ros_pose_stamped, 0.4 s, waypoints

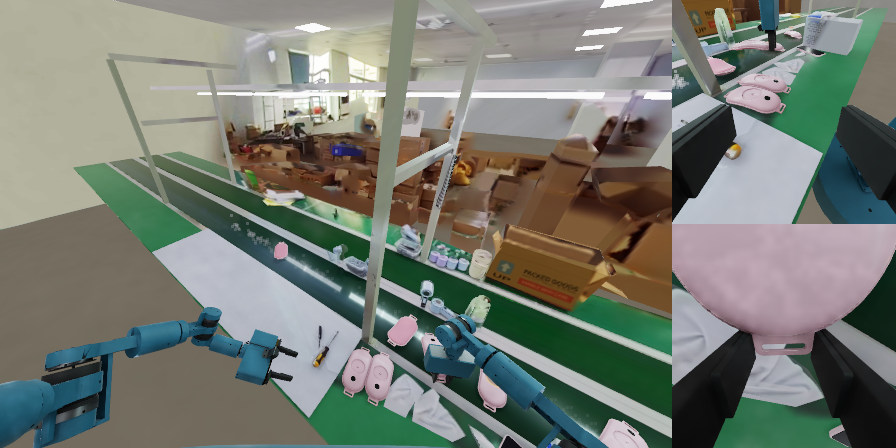R 486 -382 69, 0 0 -100, -16 -99 0, 38. L 474 139 169, -8 -93 -36, -100 8 0, 68. Base. Camera 53 -4 949, 87 0 -50, 0 -100 1
right_pose: {position: {x: 0.4856, y: -0.3823, z: 0.0690}, orientation: {x: -0.997, y: 0.082, z: 0.002, w: 0.001}}
right_gripper: {position: 0.0383}
left_pose: {position: {x: 0.4742, y: 0.1393, z: 0.1689}, orientation: {x: 0.558, y: -0.607, z: 0.384, w: 0.415}}
left_gripper: {position: 0.0682}
base: {forward: 0.0000, left: 0.0000, turn_left: 0.000}

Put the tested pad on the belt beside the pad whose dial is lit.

right_pose: {position: {x: 0.4855, y: -0.3824, z: 0.0681}, orientation: {x: -0.996, y: 0.085, z: 0.005, w: 0.000}}
right_gripper: {position: 0.0000}
left_pose: {position: {x: 0.4743, y: 0.1394, z: 0.1693}, orientation: {x: 0.554, y: -0.609, z: 0.383, w: 0.418}}
left_gripper: {position: 0.0668}
base: {forward: 0.0153, left: -0.0129, turn_left: 0.015}
